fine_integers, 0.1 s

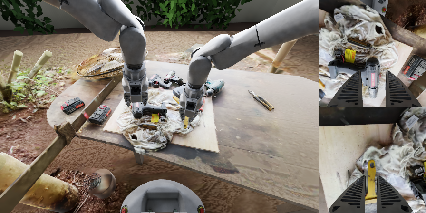R 480 -121 29, 11 -3 -99, 27 96 0, 30. L 499 134 123, 22 12 -97, -16 98 8, 67. Base. Head 0 45. Camera 47 24 559, 70 0 -71, 0 -100 0
47988,-12050,2919,4103,30028,-244,3029,49925,13417,12259,-2126,28953,1462,6737,0,0,0,0,7939

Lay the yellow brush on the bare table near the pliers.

47979,-12284,3746,4096,30015,-299,2093,49932,13419,12252,-2124,28949,1469,6872,0,-1,7,0,7910
